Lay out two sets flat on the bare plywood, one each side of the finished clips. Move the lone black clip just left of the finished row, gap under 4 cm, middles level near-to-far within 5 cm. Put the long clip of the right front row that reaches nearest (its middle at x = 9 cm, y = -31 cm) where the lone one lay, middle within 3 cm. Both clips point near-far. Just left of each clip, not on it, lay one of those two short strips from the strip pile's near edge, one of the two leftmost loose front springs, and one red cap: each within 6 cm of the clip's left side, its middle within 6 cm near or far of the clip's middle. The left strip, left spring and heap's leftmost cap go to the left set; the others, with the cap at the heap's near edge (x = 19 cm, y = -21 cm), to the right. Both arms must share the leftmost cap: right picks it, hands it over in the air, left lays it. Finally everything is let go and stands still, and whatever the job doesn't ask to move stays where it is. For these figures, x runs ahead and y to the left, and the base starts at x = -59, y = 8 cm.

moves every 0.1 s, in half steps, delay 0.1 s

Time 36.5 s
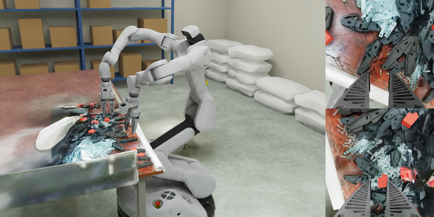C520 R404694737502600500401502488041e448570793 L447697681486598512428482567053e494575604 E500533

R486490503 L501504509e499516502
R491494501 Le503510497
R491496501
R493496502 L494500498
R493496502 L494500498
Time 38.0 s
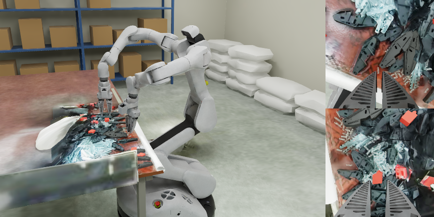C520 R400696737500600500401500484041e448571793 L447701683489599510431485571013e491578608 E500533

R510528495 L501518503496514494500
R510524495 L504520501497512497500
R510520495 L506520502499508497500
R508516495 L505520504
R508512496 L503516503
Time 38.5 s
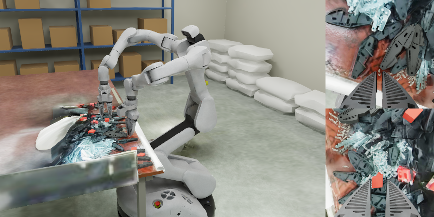C520 R400700737500600500401500484041e447573792 L447705683493599509436489576013e489579611 E500533

R508508496 L503514503
R508506496 L503510503
R508504496 L503506503
R508504496 L504504501
R506502496 L502504501
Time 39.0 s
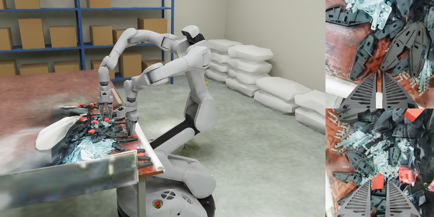C520 R400701737501600500401501484041e447574792 L447707684493599509436489576013e489580612 E500533

R503502497 L504502501
hold
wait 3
R500500500500502500495 L502502501498502499495
R500498500500502500495 L502502501498502499495
R499500502500500500494 L501500503500502500495
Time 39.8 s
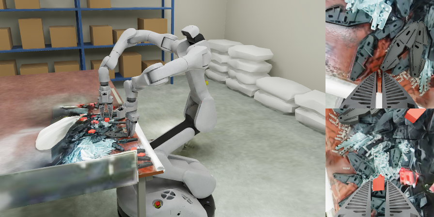C520 R401702736501600500401501485038e447574792 L447707684493599508437489577010e488580612 E500533

R499500502500500500494 L502500501500500500495
R499500502500500500494 L500498500500500500495
R499500502500500500494
R499500502500500500494
R499500502500500500495
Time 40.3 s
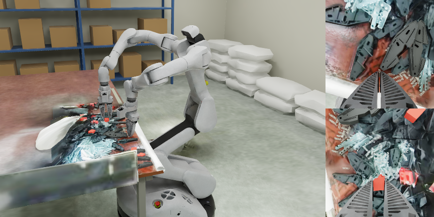C520 R401702736501600500401501485029e447574792 L447707684493599508437489577004e488580612 E500533

R502500501500500500495 L500500500500500500507
R502500501500500500507
hold
hold
hold
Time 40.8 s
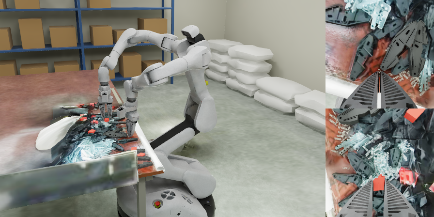C520 R401702736501600500401501485029e447574792 L447707684493599508437489577004e488579612 E500533

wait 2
R499484502 L502488501500508500500
R499468502 L502478501500514500500
R512448479 L501454496500530500500
R526438458 L499436496500542500500
R552460421 L502434452497540501500
R571488398 L511442410494536500500
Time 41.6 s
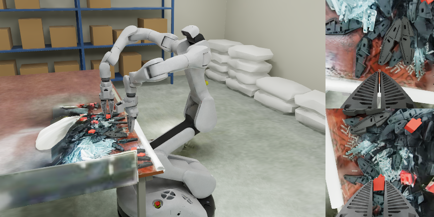C520 R406693730501600499401501485029e447571790 L449698682496599510456489589004e490572609 E500533

R591508395 L520468380492520499500
R594514398503496497500e470544423 L522486370492508499500
R594516400503496497500e472550413 L527496367492502497500e558462451
R600522404504498495500 L527496367492500497500e557462459
R595518400 L515490369494502500500
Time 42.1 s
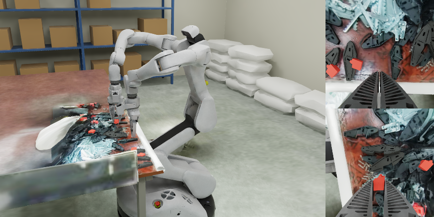C520 R428692700501600499401501485029e440577770 L456693649500600502469498595004e504561596 E500533

R592516397 L520494369494502500500
R595518396 L523496366492500499500
R596516394e512512379 L524496368492500499500e554482475
R590514397503496499500e519494382 L524498368492500497500e547480481
R575506391 L518492368492500499500
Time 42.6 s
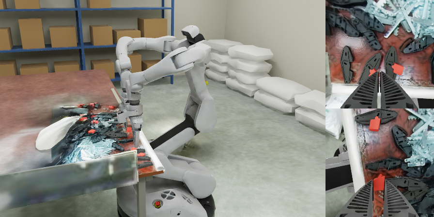C520 R448695677502600501401503485029e440585746 L463694619502600496470504595004e517558589 E500533

R558518417 L522496368492500499500
R544536442 L527498367494502498500
R529542472e514496467 L528506376494502498500e527496491
R517538489e506484483 L529512385492500497500e517500495
R502518488 L511526423
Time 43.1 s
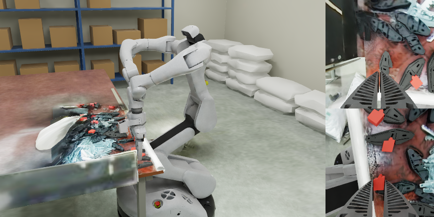C520 R459703663502600501401502483029e446586729 L469695586504599489472511595004e526557585 E500533

R499514491 L509548458
R499514496 L507548486
R505512498e502480494 L501536496
R505508498e501472492 L496526499
R502494490 L496522499
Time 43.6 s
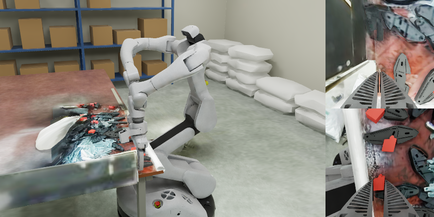C520 R459707662501600501401502483029e446584727 L471704578504599488472513595004e524561585 E500533

R505494493 L496514499
R505498498 L496510501
R505498498 L494506498 B501498505
R503498497e501486498 L494502498
Re501486498 L494500498
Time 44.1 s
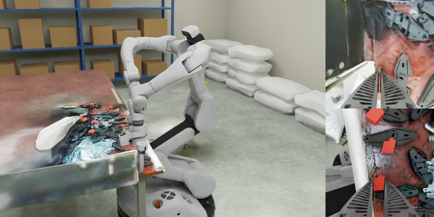C520 R459706662502600501401502483029e446582726 L471707578504599488472513595004e523563585 E500533

R499498497 L494498500
L494498500
L494498498
L498500499
hold
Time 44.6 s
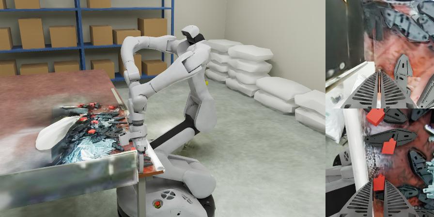C520 R459706661501600501401502483029e446581726 L471707578504599488472513595004e523563585 E500533

R500500500500500500514 L500500500500500500514
R500500500500500500509 L500500500500500500510
L500500500500500500505
hold
hold
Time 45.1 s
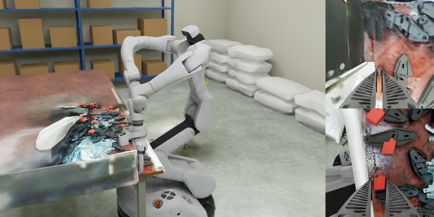C520 R459706661502600501401502483038e446579727 L470707578504599488472513595014e523562585 E500533

hold
R500478500 L500478500
R500458500 L500458500
R478446530499486502500 L486432527502502501500
R461444562499472502500 L473418550503504503500
R441470592499460502500 L447450581504506508500
R433500608499454502500 L430486605504508508500
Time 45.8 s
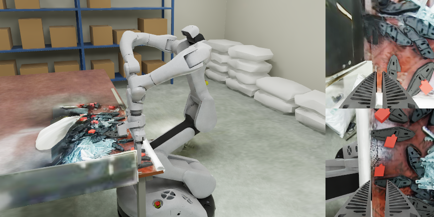C520 R455697670502600501405502469038e443572734 L466694584502599489473511596014e524557586 E500533

R443514605500460500500 L431506615504510508500
R452508587498464499500 L432512616504510508500
R463502555496474499500 L434514617506508506500
R476500532496484499500 L435514615506510506500
R485498512497492501500 L435514615504510506500
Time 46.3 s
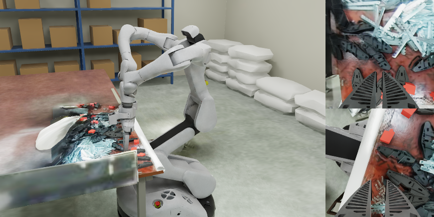C520 R444700692502600501420502440038e439564755 L447694612493599493479506598014e511556593 E500533

R494498500 L434514617504508506500
R495498496e499510504 L441514604504508506500
R495498496e498510506 L447514594504506506500
L462510569503504503500e461502543
L479508548501502503500e473496535
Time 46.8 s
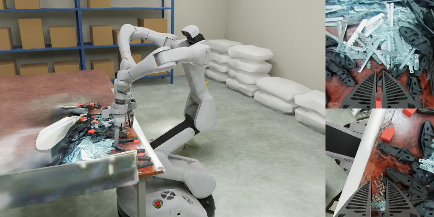C520 R442700693502600501421502439038e439564758 L430697639486599497486501599014e497559604 E500533

L491502520
L500500506
L506500502
L505500504
L506502502
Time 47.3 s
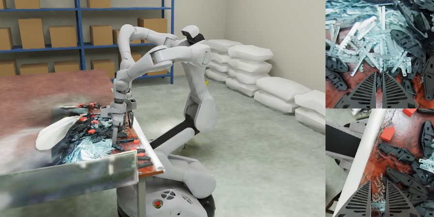C520 R442700692501600501421501439038e439564758 L428697641484599497486501599014e494559607 E500533

hold
hold
hold
hold
R501502498500500500476 L496502501500500500486
R504506495500500500476 L494506500500500500486
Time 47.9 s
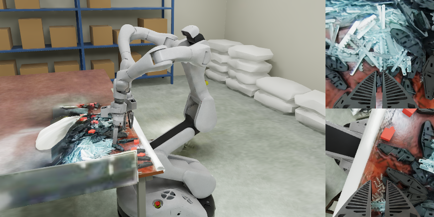C520 R442700692501600501421501439030e439565757 L429697641485599497486501599007e494559608 E500533

R507512488500500500492 L485514499
R509518482 L481522500
R513522481500502500500 L477526500
R514522484 L473526499
R510522489 L477524498501504498500
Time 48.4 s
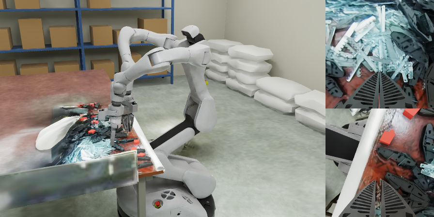C520 R444703689501600500421501439012e439568754 L424702641485599497485500599000e491562611 E500533

R506520494 L485522501
R505514498 L492516499
R502510501 L498512499
R496506499 L498508499
R493502495 L498506499
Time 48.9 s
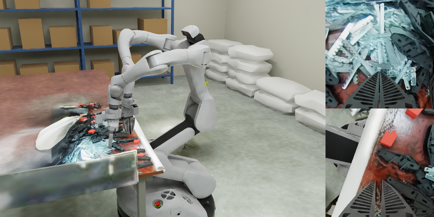C520 R445707688501600501421501439012e439571752 L422706641486599498487500599000e488565613 E500533

R492502493 L498504495
R491502490 L499502491
R492502493 L501502485
R495502496 L502502482
R500502500 L503502480
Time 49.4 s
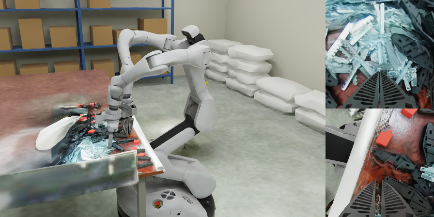C520 R443707686501600500421501439012e439571751 L421706641485599499487499599000e488566613 E500533

R503502503 L506502479
R505504504 L505500481
R507504505 L504496482
R502502505 L517486495498500506500
R501502504 L528476504496500511500
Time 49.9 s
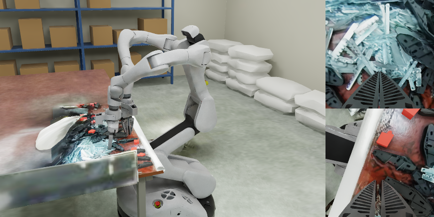C520 R444707686501600500421501439012e439571751 L422706638485599499487499599000e490565611 E500533

R501502504 L530476505495500513500
L530480505496500516500
L517490500498500510500
L505494498
L496498494
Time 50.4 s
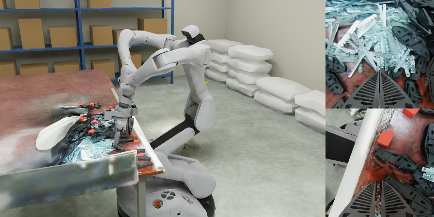C520 R444707687501600500421501439012e439572752 L429702640476597497486500599000e497562603 E500533

L497498497
L496498494
L496500494
L497500497
hold
hold
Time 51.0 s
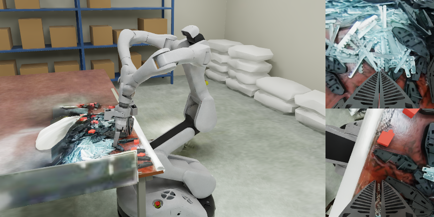C520 R444707687501600501421501439012e439572752 L429702640476597497487500599000e497562603 E500533

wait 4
L496500499500500500514
L494500500500500500513
R500502500 L485502499500500500510
L481504500
R501502498 L474508501
R501504498 L472508501e480500527
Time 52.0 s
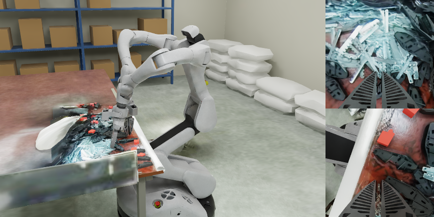C520 R444707687501600501421501439012e439572751 L425702638475597495486501599011e496562604 E500533

R501504498 L476508502e480500525
R501504498502502501500 L477506500
R501504498 L487510502
R501504498 L495514507
L502512507
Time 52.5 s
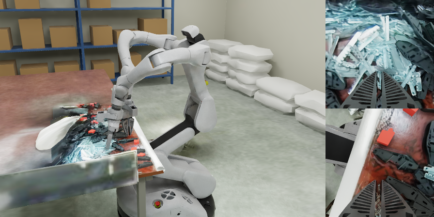C520 R444708687501600501420502440012e439572751 L419705637475597495486501599011e492563609 E500533

L504508506
L504504506
R499502497 L507504505
L509504505
L512504507
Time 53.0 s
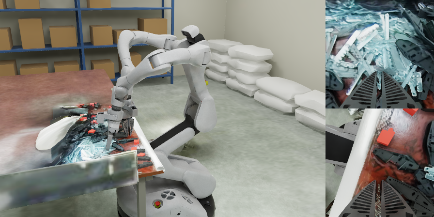C520 R444709687501600502420502440012e439573750 L419705638475597496486501599011e491564609 E500533

L509504503
L504506499
L503504499
L504504499
L504504499
L503502499
L503502499
L504502499
L504502499
L503502499
L503502499
L504502499
L504502499
L503502499
L503502499
R500500500500500500495 L503502499500498500495
R500500500500500500495 L503502499500498500495
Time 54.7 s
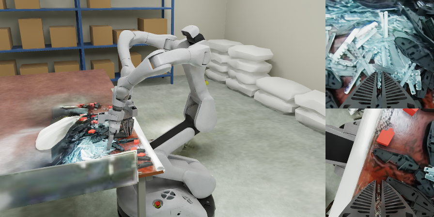C520 R444709687501600501420502440010e439573750 L420706638475597496486500599009e492564609 E500533

R500500500500500500495 L504502499500500500495
L506502500501500498495
L504502499501500498495
L504502499499500497495
R502500501500500500507 L504502501498500499507
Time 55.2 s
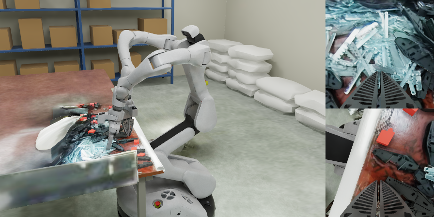C520 R444709687501600501420502440004e439573750 L420706638475597496486500599005e492564609 E500533

L504502501
L504502499
L504502501
hold
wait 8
L504488501
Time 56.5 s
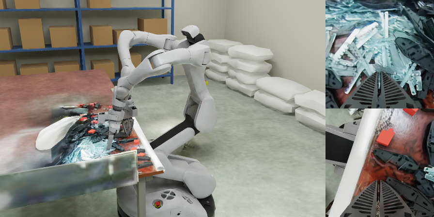C520 R444709687501600501420501440004e439573750 L420706638475597495486501599005e492564609 E500533

L504472501
R500488500 L505440493
R500476500 L507416486
R497446497 L534432446502496501500
R498424493 L559460413502492501500
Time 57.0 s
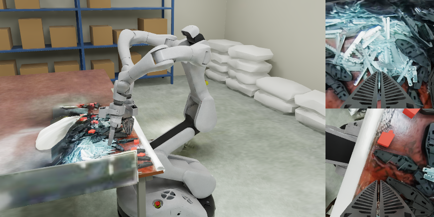C520 R445706687501600501420502440004e439572750 L424696635476597495486502599005e497558605 E500533

R503434450499514502500 L572482394501490503500
R511454410499528502500e509524433 L572488396501492503496
R518486392502532501500e515554405 L573492397501492503500
R527510395503532499500 L573492397501492503500e619520437
R500500500500500500500 L500500500500500500500
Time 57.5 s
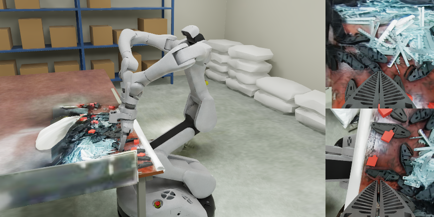C520 R447694668501600500410501456004e441572739 L443694608477597493480502598000e518555589 E500533

R500500500500500500500 L500500500500500500500
R497492480500510500500 L508500490499502502507
R503500480 L507494486
L495494502
L495496502e496492505
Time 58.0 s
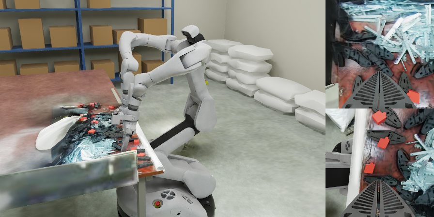C520 R448694665501600500409501459004e443574734 L446694606477597493479502598000e524557586 E500533

L495496502
L489490502
L495496502
hold
hold
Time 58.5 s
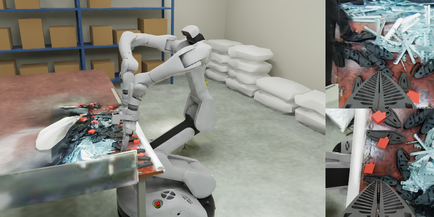C520 R448694665501600500409501459004e443575734 L445694606476597493479502598000e523556586 E500533

hold
hold
hold
R505502487500502500500
R509504476500506500500
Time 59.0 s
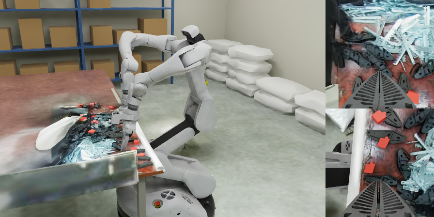C520 R448694665501600501409501459004e443575733 L445693606476597493479502598000e523556586 E500533

R515518452500512500500
R519532437499516502500e532528435
R516546455500510500500e527524450
R505552474
R502542488
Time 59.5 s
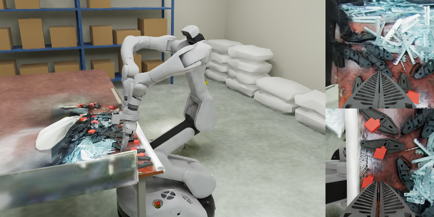C520 R451701656501600502405502468004e448581723 L445693606476597493479502598000e523556586 E500533

R501532492
R498524493
R498520495
R498512495e501494496
R496508494e501490496
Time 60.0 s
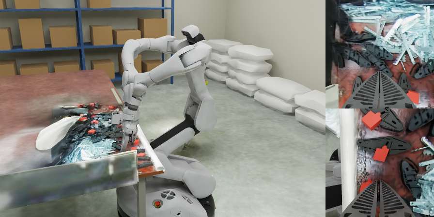C520 R452709656502600502405503468004e449585722 L445693606476597493479502598000e523556586 E500533

R495500492
R495500492
R496500492
R496500492
R494500494
R494500494
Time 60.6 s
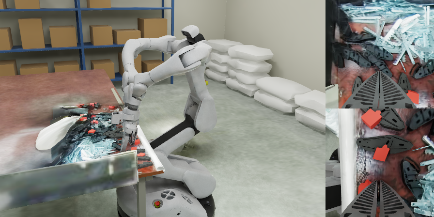C520 R452709656502600502405503469004e449584721 L445693606476597493479502598000e523556587 E500533

R494500494
R494500494
R496500492
R496500492
R497500490
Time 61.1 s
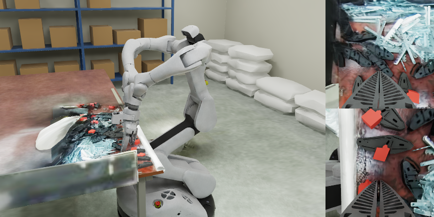C520 R452709656502600502405503468004e449584721 L446693606476597493479502598000e524556587 E500533

R497500490
R497500490
R497500490
R495498490497498501514 L500500500500500500514
R493496489497498501508 L500500500500500500511
R492476488 L500500500500500500506
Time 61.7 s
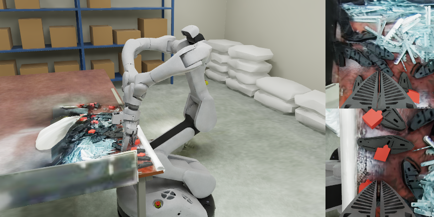C520 R452709656502600503405503468009e449583721 L446693606476597493479502598007e524556587 E500533

R490456488 B501499494
R471426502495508502500 B501499495
R453408519495518502500
R408434541492532505500 L498502506501496498500
R385468558489542507500 L495502513501494496500
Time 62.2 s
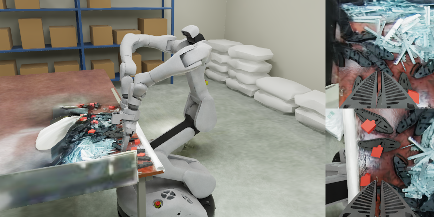C520 R444695659502600498402501479010e445576730 L446693607477597493478502598010e522556587 E500533

R377486568488548504500 L489504524502488494500
R378490566488548504500e476492595 L487506536503484491500
R378492566488548504500e483494587 L484510550506478489500
R375488561488548504500 L481512559507474488500
R375488563488550504500 L481514557505474487500e432502545
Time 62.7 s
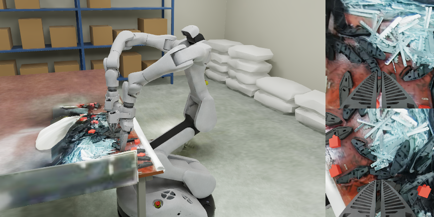C520 R419693675498600490401499517010e439575750 L443694616484599495464499593010e514556592 E500533

R376490565488550504500 L481512551504478489500e439502544
R390494562490544505500 L484508539502484490500
R400496557492540505500 L488506532503486492500
R430498540495528502500 L492506523502490494500
R451498529495518502500e502518518 L495504513501494496500
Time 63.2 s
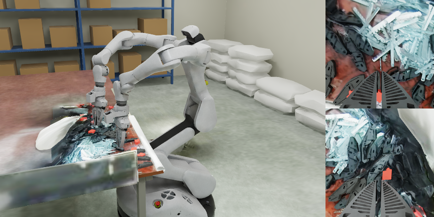C520 R393691690490598484415500552010e438577764 L439696627494600497449500586010e502557600 E500533

R479500511497508501500e502514511 L495502507
R490502511 L497502501
R492500504
R491498501
R492498499
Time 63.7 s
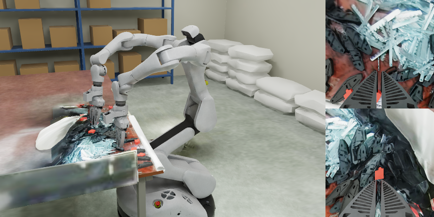C520 R389692692489598483418501557010e439579766 L439697628495600497448500585010e501558601 E500533

R494498500
R496498501
hold
hold
hold
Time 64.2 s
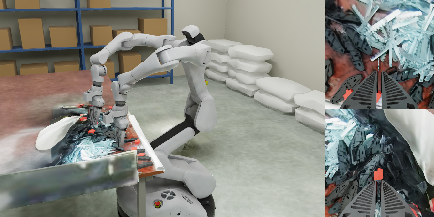C520 R388692692489598484418500557010e439579766 L439697628495600497447500585010e500558601 E500533

hold
L498504499
L497508497
L492516493
L486522491500500500500
L488526491
L490526492
